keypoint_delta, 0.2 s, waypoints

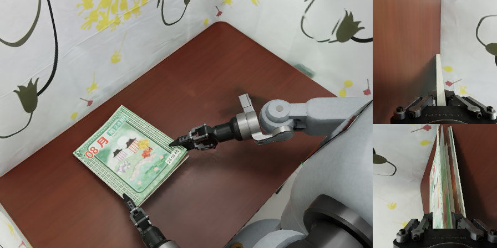R -33 873 458, -94 33 -13, 32 95 5, 30. L -163 902 318, -58 18 79, -14 -98 13, 13. Camera 953, 0 85 52, 100 0 0

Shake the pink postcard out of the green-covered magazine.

R500500500498496500501504500 L500500500502512498498488502
